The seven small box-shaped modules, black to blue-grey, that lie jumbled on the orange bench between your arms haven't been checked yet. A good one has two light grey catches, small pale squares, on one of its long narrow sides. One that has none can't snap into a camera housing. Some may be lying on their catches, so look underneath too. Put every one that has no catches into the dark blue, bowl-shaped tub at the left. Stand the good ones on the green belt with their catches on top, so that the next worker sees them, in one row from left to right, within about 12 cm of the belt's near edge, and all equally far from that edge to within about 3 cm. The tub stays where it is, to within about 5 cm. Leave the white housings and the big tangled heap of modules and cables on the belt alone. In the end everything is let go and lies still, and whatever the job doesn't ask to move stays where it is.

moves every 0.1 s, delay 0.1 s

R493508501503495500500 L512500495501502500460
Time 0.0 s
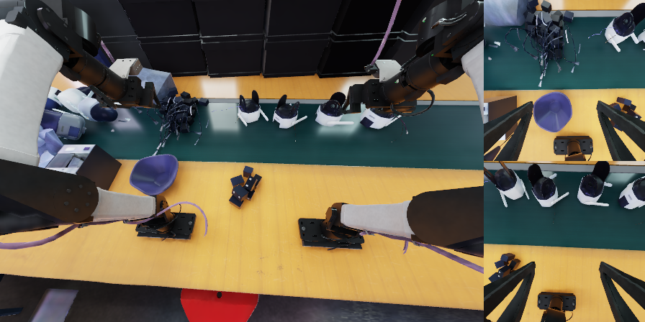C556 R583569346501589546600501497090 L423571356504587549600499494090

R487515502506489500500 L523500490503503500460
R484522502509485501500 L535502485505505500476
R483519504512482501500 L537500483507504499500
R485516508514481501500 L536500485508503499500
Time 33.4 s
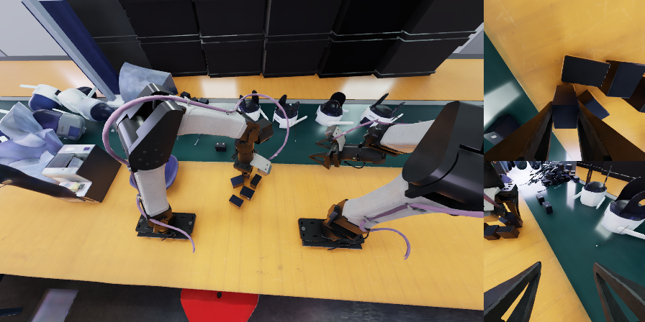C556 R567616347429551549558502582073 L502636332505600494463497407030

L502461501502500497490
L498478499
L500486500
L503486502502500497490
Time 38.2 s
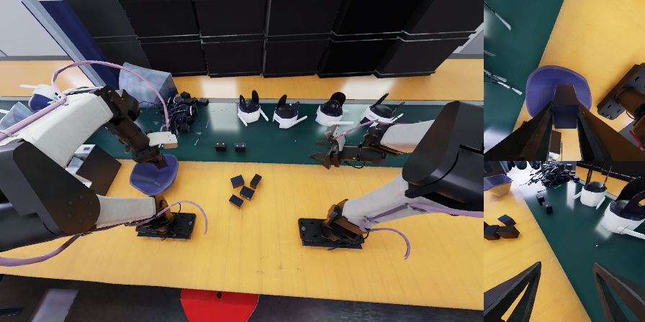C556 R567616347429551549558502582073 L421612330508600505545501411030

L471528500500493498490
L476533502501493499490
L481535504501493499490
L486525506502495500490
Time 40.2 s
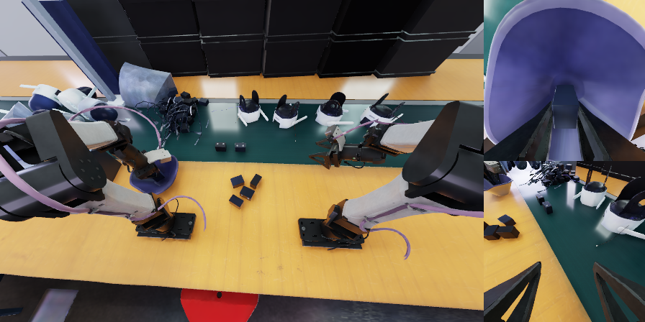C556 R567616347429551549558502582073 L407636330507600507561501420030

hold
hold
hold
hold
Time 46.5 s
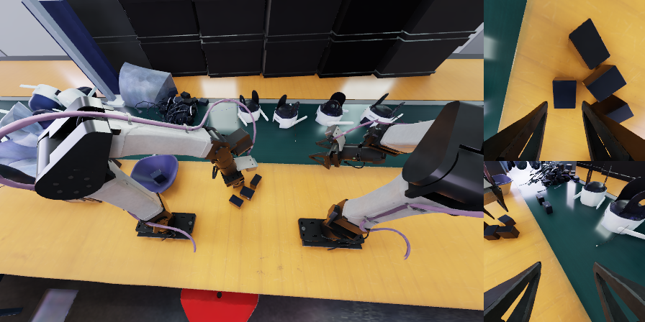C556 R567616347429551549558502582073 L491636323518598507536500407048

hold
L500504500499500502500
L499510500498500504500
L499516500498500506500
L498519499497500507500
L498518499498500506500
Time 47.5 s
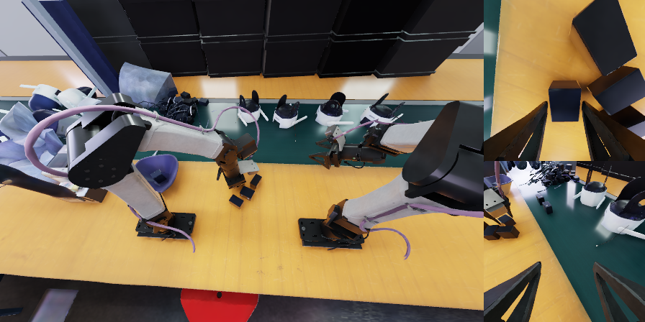C556 R567616347429551549558502582073 L490643323510599504536500407048

L498505500
L498503499499500502481
L498503499499500501481
L498503499499500501489
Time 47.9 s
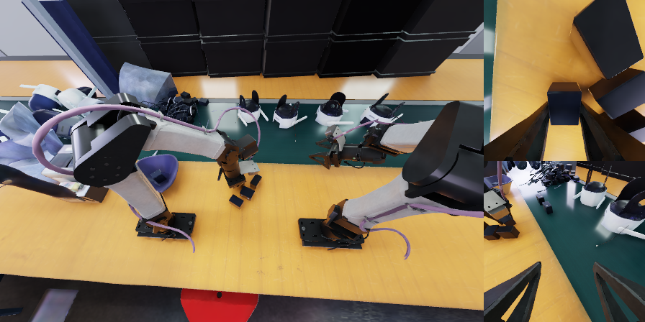C556 R567616347429551549558502582073 L491643323509599504536500407040

L497503499499500502490
L497503499499500502490
L497503499499500502490
L497492498
L497482498
L497462499
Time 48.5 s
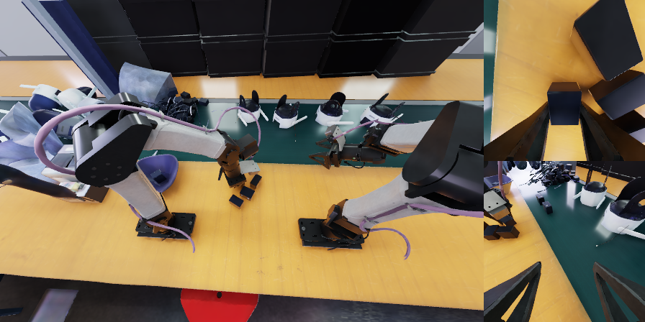C556 R567616347429551549558502582073 L491643323509600504536500407040

L499445499
L498452499
L495469497
L490489493
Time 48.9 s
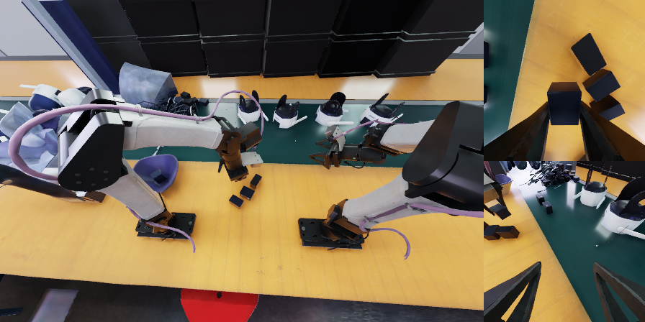C556 R567616347429551549558502582073 L493631325510599505536501407040

L490496493498500502490
L494496496
L497495498
L498496498
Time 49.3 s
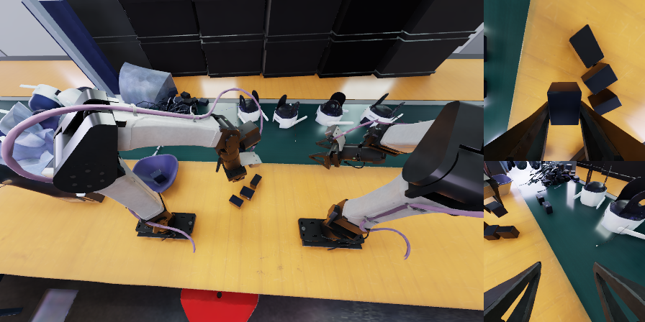C556 R567616347429551549558502582073 L491630323508600503536500407040

L499498498
hold
hold
hold
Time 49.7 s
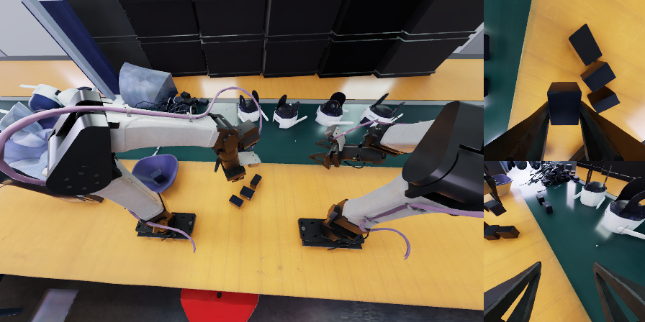C556 R567616347429551549558502582073 L490629323508600503536500407040

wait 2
L489497501500498500490
L476494501500495500490
L464490501501493499490
L458487501501492499490
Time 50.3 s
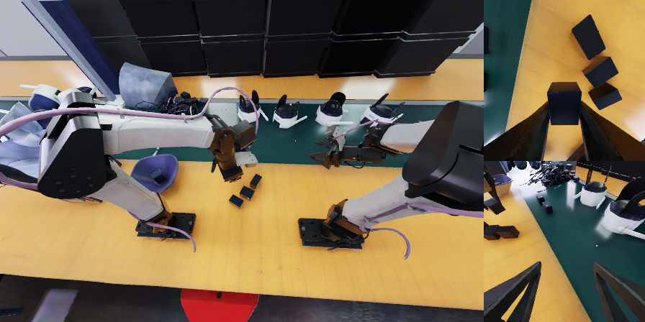C556 R567616347429551549558502582073 L486628323508600504539500408040

L456488500500493500490
L456489499499493501490
L456491498498493501490
L456491497498494501490
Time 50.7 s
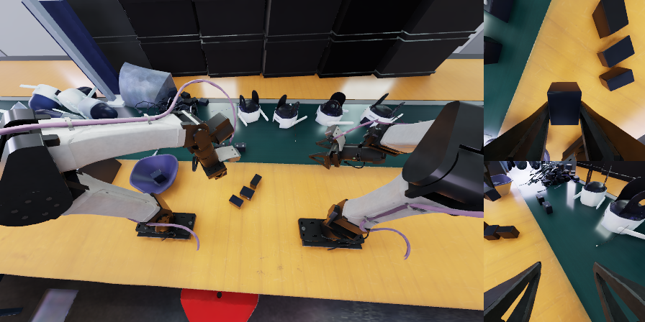C556 R567616347429551549558502582073 L472623324510599507549502413040

L456491496498494500490
L456492495498495500490
L457492494498495500490
L457493493497496500490
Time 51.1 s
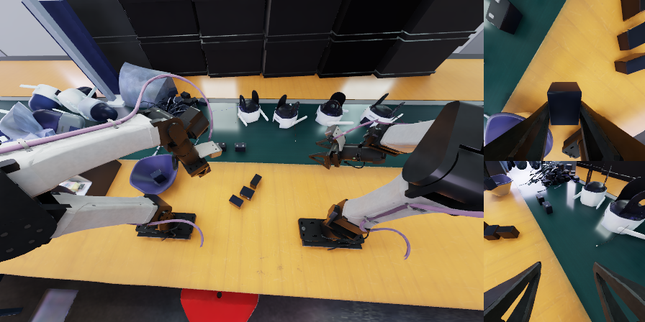C556 R567616347429551549558502582073 L457620325509599510559503419040

L458494494497496500490
L458495494497497499490
L459496493497498499490
L460497493497498498490
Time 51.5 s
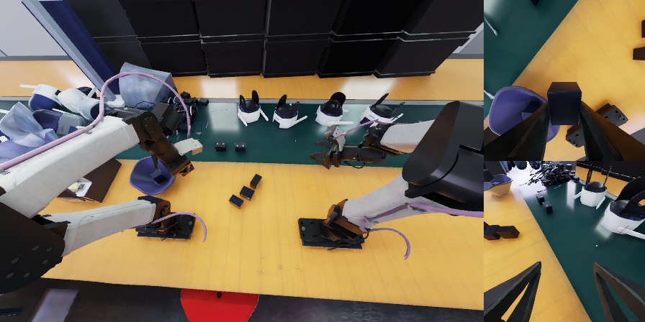C556 R567616347429551549558502582073 L442617325508599511568503427040

L461497494497499498490
L462501495498499498490
L463503497499500497490
L467504499500500497490
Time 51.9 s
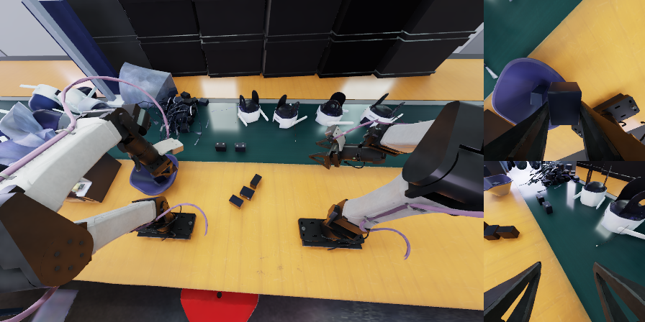C556 R567616347429551549558502582073 L427617324506599511576502435040

L478505501500502497490
L487510503500504497490
L493514505501504497490
L494518505501502497490
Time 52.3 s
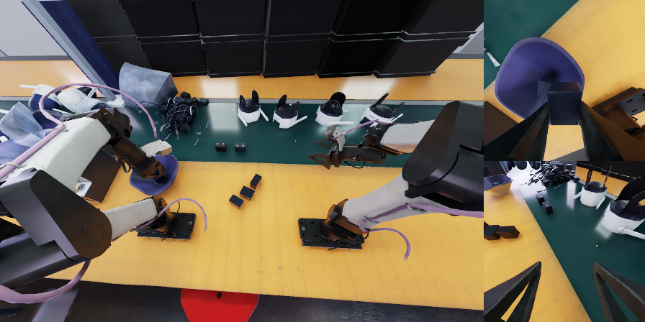C556 R567616347429551549558502582073 L418619322506599510578501437040

L495516505501501497490
L496513506502501498490
L496510507502501498490
L497510506502501498490
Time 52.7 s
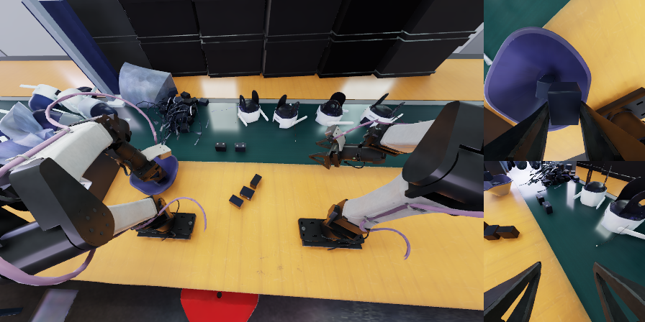C556 R567616347429551549558502582073 L416623322507599509578500437040

L497510506502500498490
L497510505502500497490
L498509505501500497490
L499506505
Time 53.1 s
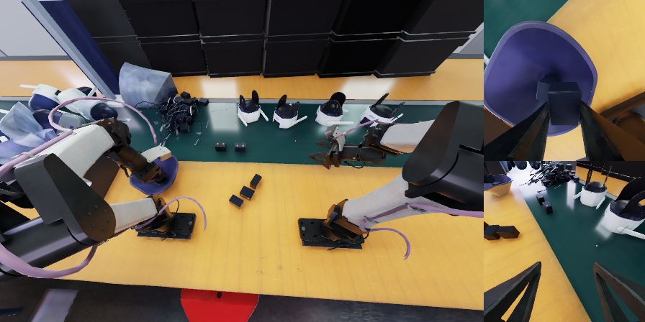C556 R567616347429551549558502582073 L415626322507599510578501438040

L501504504
L502502503
L502502503
L503502503
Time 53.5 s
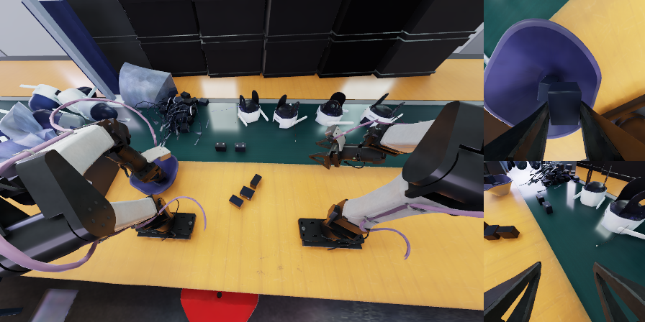C556 R567616347429551549558502582073 L414627323507599510578501438040

L503502503
L502502502
L501501501
hold
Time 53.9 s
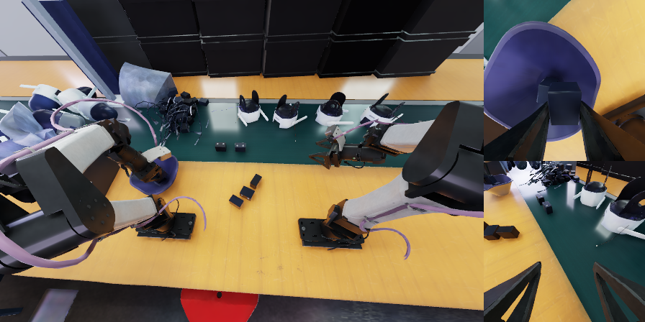C556 R567616347429551549558502582073 L415627323509599510578500437040

hold
hold
hold
hold
L500500500500500500514
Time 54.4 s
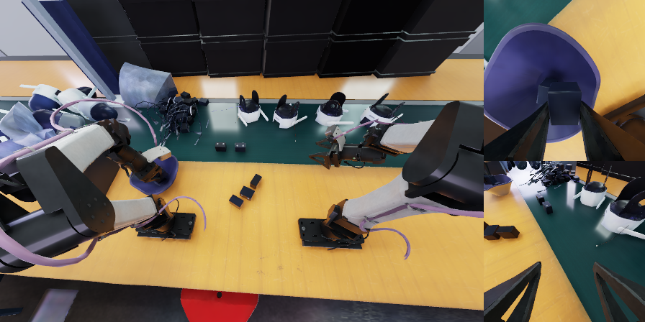C556 R567616347429551549558502582073 L415627324509599511578500437040

L500500500500500500512
L500500500500500500509
hold
hold
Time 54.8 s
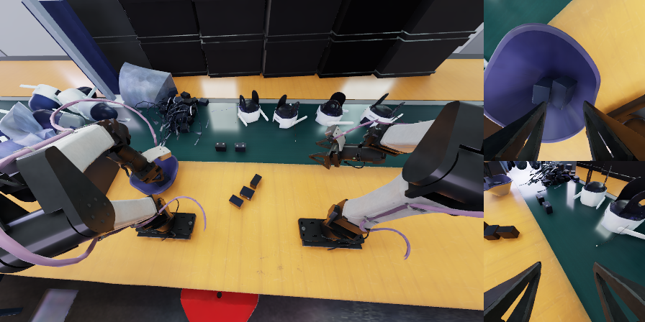C556 R567616347429551549558502582073 L415627324509599511578500437051

hold
L500486500
L500471500
L513465500499506502500
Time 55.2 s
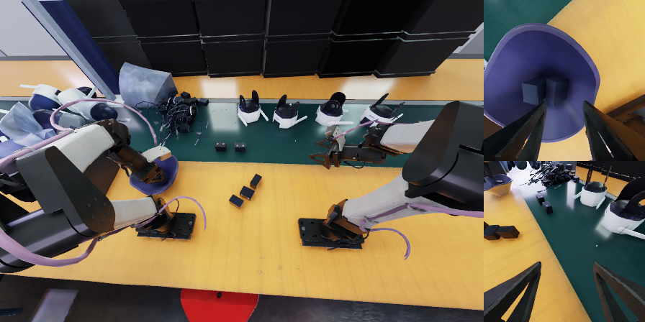C556 R567616347429551549558502582073 L415626324510599510578499437051

L527465499497512504500
L527479494495511503500
L529490490493510504500
L529497490493509506500
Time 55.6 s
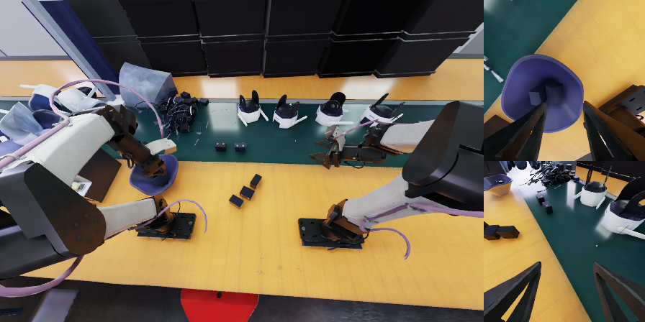C556 R567616347429551549558502582073 L422618325509599509568500427051

L530497494495511507500
L531499495496511508513
L531500496496510509513
L528500497496509508508
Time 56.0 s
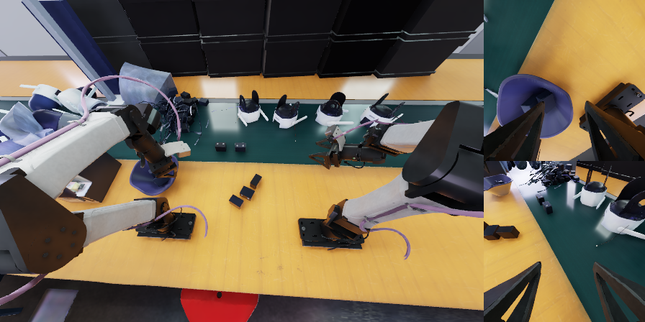C556 R567616347429551549558502582073 L434618324506600503554499416060

L529501498497509509500
L530499501499510509500
L529498502500510508500
L530499504501510508500
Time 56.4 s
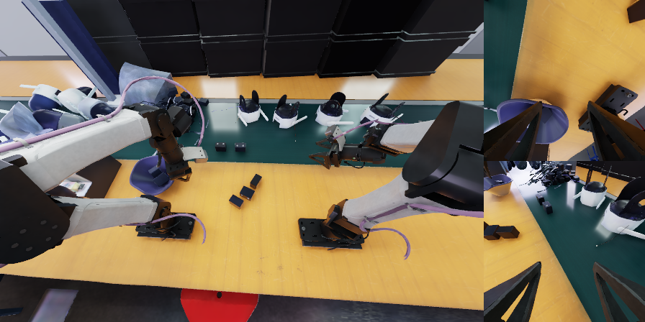C556 R567616347429551549558502582073 L446620321500600496537497407064

L533499506502511509500
L531499507502511508500
L534500507503512507500
L535500507503513507500
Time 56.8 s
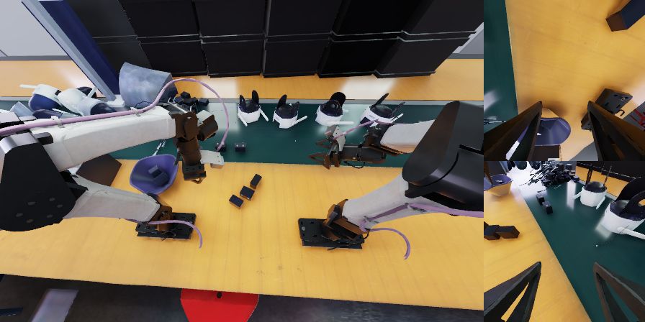C556 R567616347429551549558502582073 L457622320492599494522496403064

L532500507504512507500
L535501507504513507500
L536501507504514508500
L533500507504513507500
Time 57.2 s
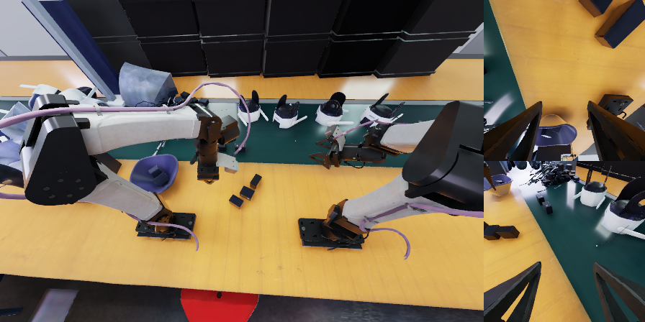C556 R567616347429551549558502582073 L468623321485599495506496400064

L534501505504514508500
L534501504505515508500
L530501505505514508500
L531502503504516509500
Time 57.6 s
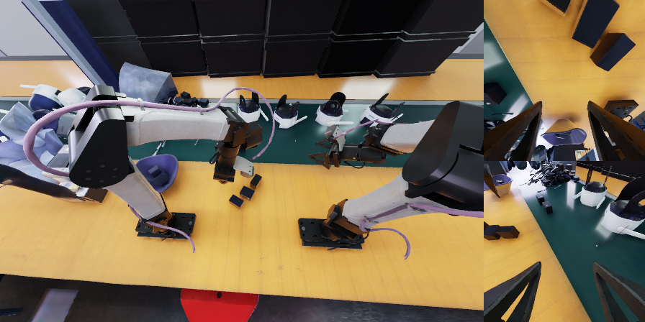C556 R567616347429551549558502582073 L481625322480598500490498401064

L531502504504518510500
L528501504504517509500
L530502502505518510500
L527501502505518510500
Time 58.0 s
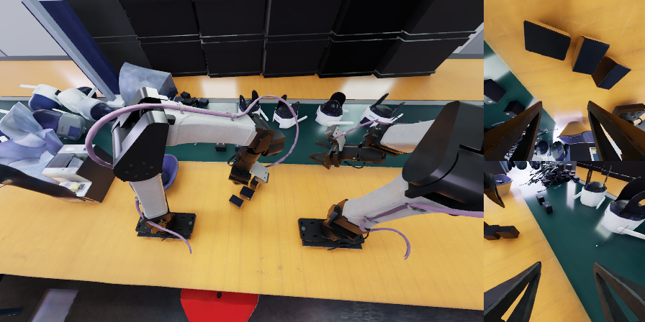C556 R567616347429551549558502582073 L493628322475597505473499404064

L527501503505517510500
L514499502504512509500
L508498503504510508500
L506497503504510508500
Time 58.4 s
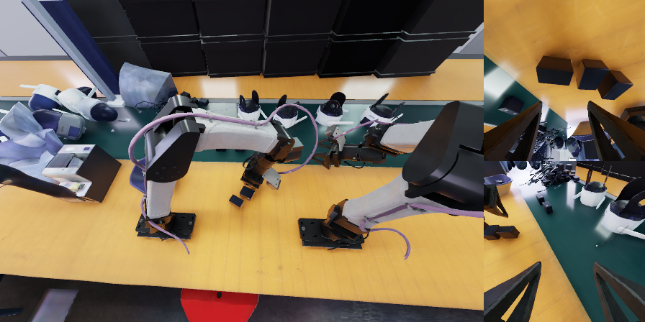C556 R567616347429551549558502582073 L503630322472595512460500408064

L510498503504510507500
L510499501504509507500
L507499501504508507500
L504498502503507507500
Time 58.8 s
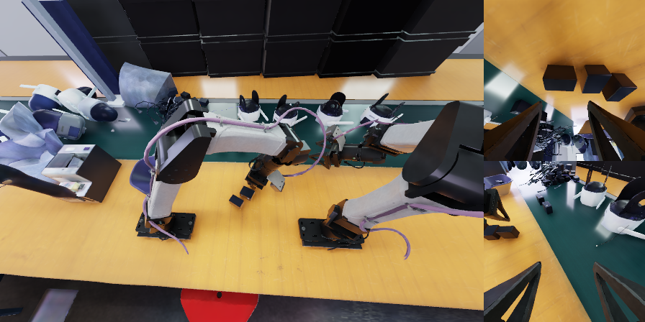C556 R567616347429551549558502582073 L507630322471594515453500412064

L504498502503506506500
L504498502503506506500
L504498501504506506500
L501498501503505506500
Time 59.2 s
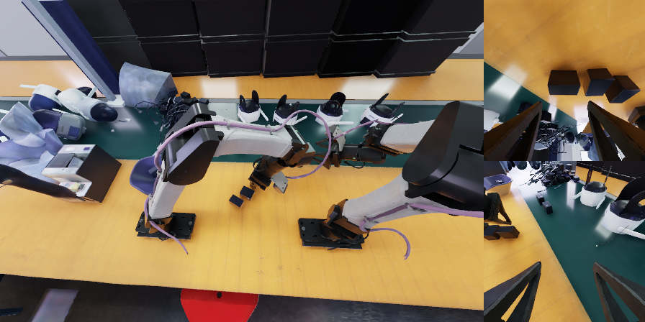C556 R567616347429551549558502582073 L510631323470594517449500414064

L498497501503504505500
L496497502503503505500
L496496502503503505500
L496496502503502505500
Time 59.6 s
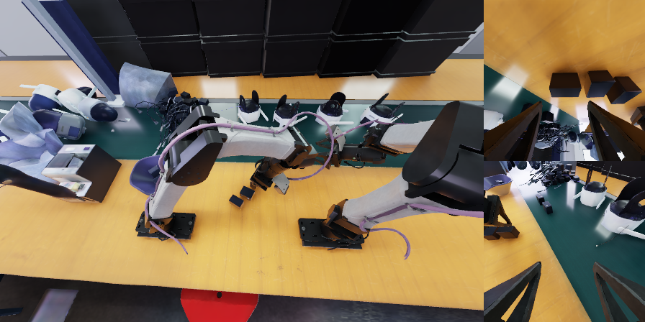C556 R567616347429551549558502582073 L511631323470593519447500415064

L496496501503502505500
L497497501502502504500
L497498500501501503500
L498499501
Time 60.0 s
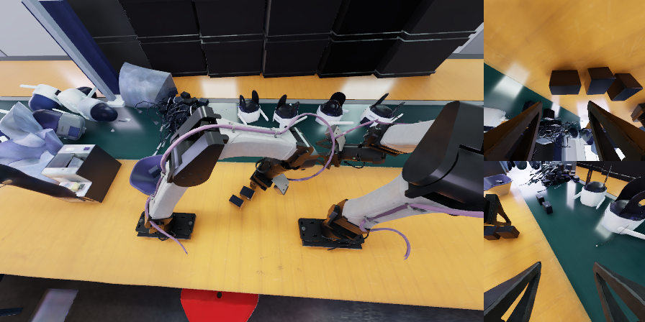C556 R567616347429551549558502582073 L511630323467592521446499416064

hold
hold
hold
hold
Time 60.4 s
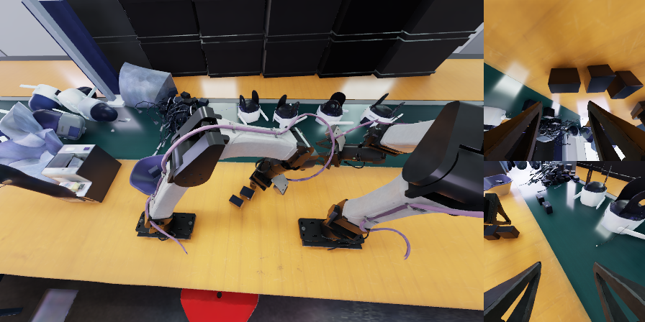C556 R567616347429551549558502582073 L510630323466591521445499416064

L501510501501500501500
L500519503502500502500
L500518503
L501512502
L501506501
L501503500
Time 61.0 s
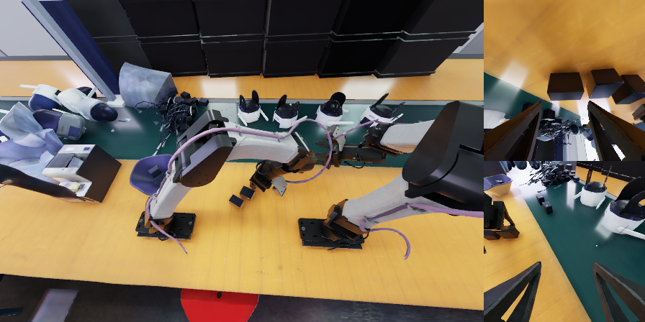C556 R567616347429551549558502582073 L510634324463590522445498417064

L501503500
L500503500
L500509500501500500500
L500513500502500501500
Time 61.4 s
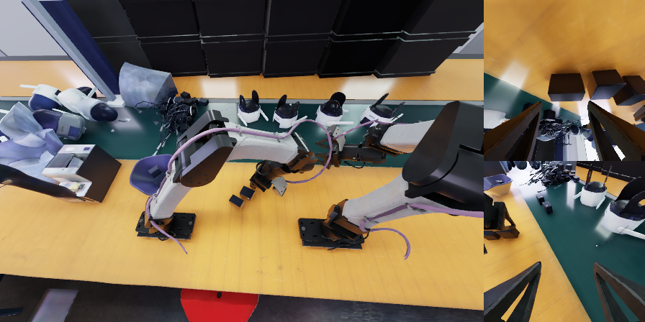C556 R567616347429551549558502582073 L510635324463590523445499417064

L501516500502500502500
L500519500502499502500
L500518500502499502500
L499516500502499502500
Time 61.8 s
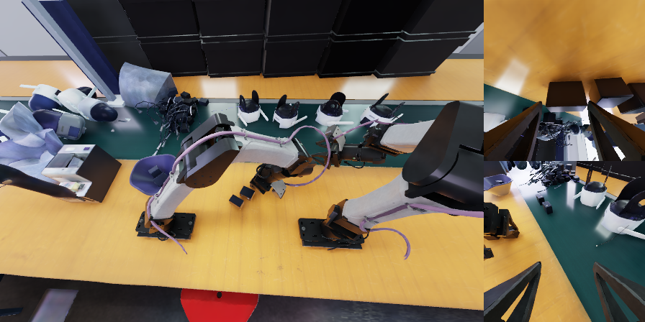C556 R567616347429551549558502582073 L510639324462589524444499417064

L500512501
L500510500502499502500
L500507500
L500504500
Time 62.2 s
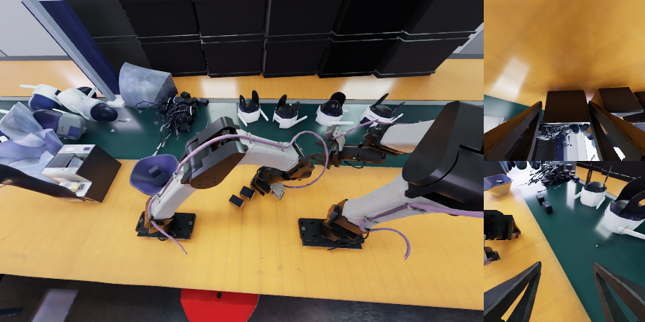C556 R567616347429551549558502582073 L510643324460588525444499417064

L501501501501499500479
L501500501501499499479
L501500501501499499487
L501500501501499499492
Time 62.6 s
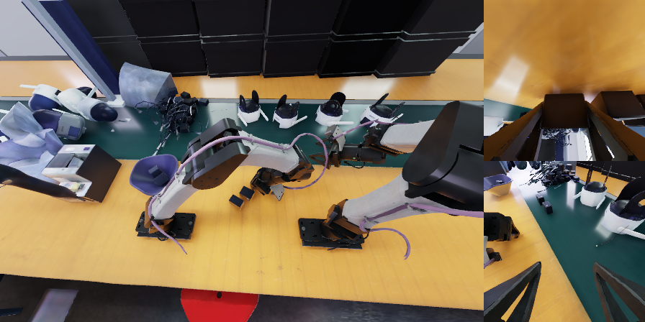C556 R567616347429551549558502582073 L509643324459588526444499417052

L501500501501499499492
L501500501500499499492
L501486501
L501473500
